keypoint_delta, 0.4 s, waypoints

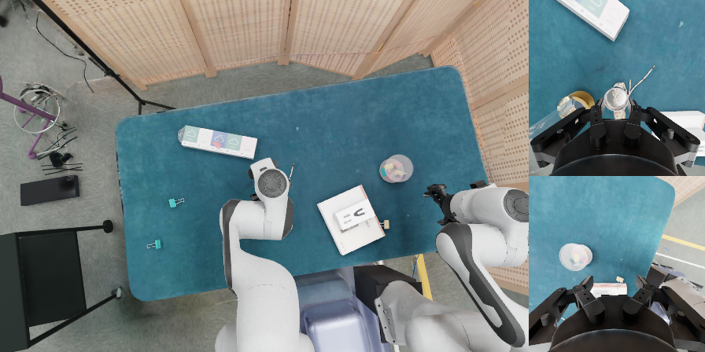R 534 970 16, 0 100 0, 41 0 -91, 85. L 24 1045 69, 1 100 0, 92 -1 38, 45. Camera 1181, 0 99 12, 100 0 0

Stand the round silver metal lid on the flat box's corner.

R500500500502500496498500504 L626492393459500483533498513
